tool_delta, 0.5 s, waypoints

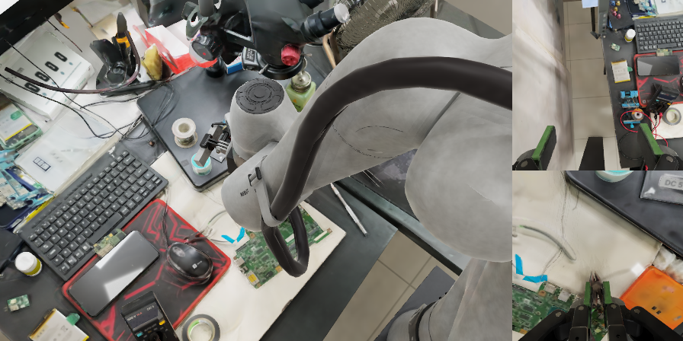R 6 925 414, 0 100 0, 36 0 93, 15. L -318 571 -25, -36 88 31, 70 3 72, 91. Camera 958, 0 89 45, 100 0 0

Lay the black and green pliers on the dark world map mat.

R498499462500500500485
